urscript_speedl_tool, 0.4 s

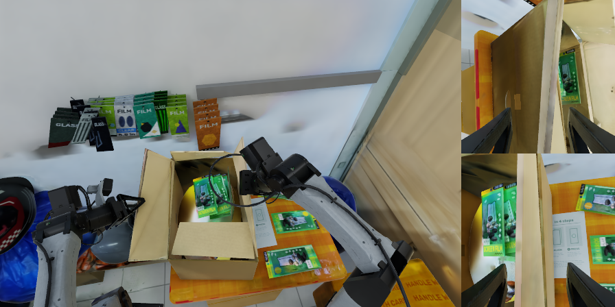R 64 580 401, -22 84 49, 98 19 11, 54. L -287 629 360, 62 47 63, 61 -79 -2, 53. Camera 873, 0 74 68, 100 -1 0

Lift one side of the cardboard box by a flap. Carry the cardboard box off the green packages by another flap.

speedl(in_tool([0.036, -0.012, -0.084, 0.00, 0.21, 0.00]), a=5) # right
rq_move(115) # right
speedl(in_tool([0.036, 0.051, -0.069, -0.01, 0.21, 0.00]), a=5) # left
rq_move(116) # left
